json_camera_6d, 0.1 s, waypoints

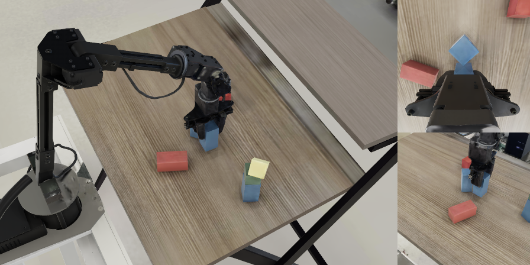R 20 -8 1064, -1 65 76, 90 -33 30, 28. Camera 870, 1 -64 -76
{"arm": {"position": [0.020, -0.008, 1.064], "rotation": [-0.441, -0.686, 0.579, 0.897, -0.328, 0.295], "gripper": 0.028}}

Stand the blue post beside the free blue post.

{"arm": {"position": [0.020, -0.001, 1.072], "rotation": [-0.441, -0.683, 0.582, 0.897, -0.327, 0.296], "gripper": 0.000}}
